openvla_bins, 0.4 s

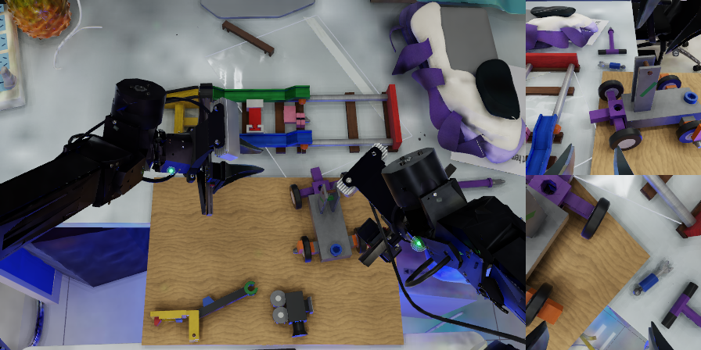R 180 46 800, -10 -9 99, 69 -73 0, 56. L -9 -22 802, 93 7 35, 6 94 -35, 23. Camera 855, 1 -37 -93

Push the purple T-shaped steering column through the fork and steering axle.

151 121 137 107 147 85 186 128 128 128 128 128 128 67
